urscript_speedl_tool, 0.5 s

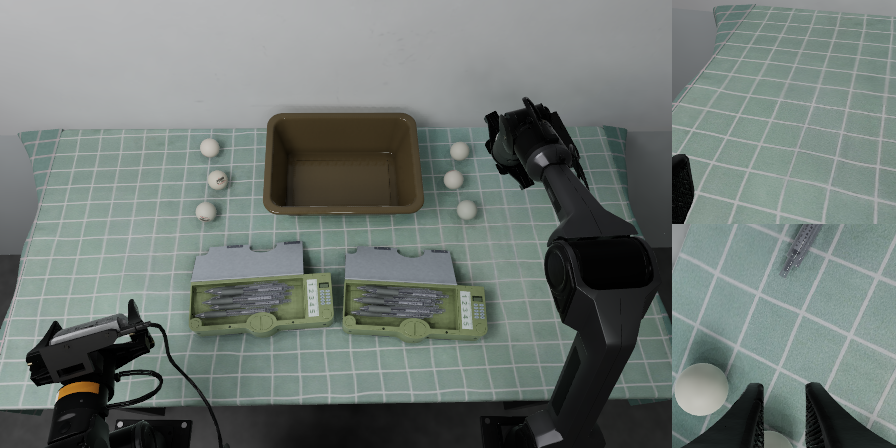R 325 763 498, 17 92 37, 43 27 -86, 18. L -339 689 168, -31 43 85, 95 5 32, 99. Camera 871, 1 91 43, 100 -1 0

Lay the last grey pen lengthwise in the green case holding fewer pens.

speedl(in_tool([0.098, -0.019, 0.050, -0.07, 0.12, 0.52]), a=5) # right
rq_move(210) # right
speedl(in_tool([0.000, 0.000, 0.000, 0.00, 0.00, 0.00]), a=5) # left
rq_move(0) # left
